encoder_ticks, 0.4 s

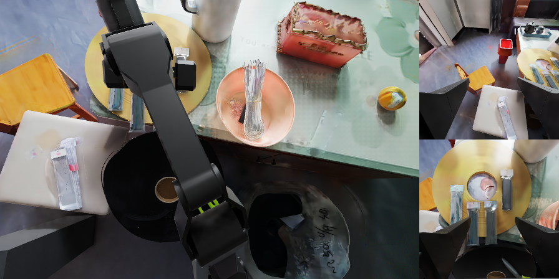R joints 23 126 121 -64 9 21, 479 -130 140, 38 0 -92, 0 -100 0, 82. L joints 1 69 74 -44 -1 1, 351 314 287, 78 2 -63, 1 -100 -2, 86. Camera 230 -192 602, 20 -14 -97, -3 -99 14
2310,3484,3426,1318,2148,2290,82,2062,2833,2888,1548,2042,2062,86

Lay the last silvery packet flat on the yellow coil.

2351,3449,3444,1255,2158,2333,86,2062,2833,2888,1548,2042,2062,86
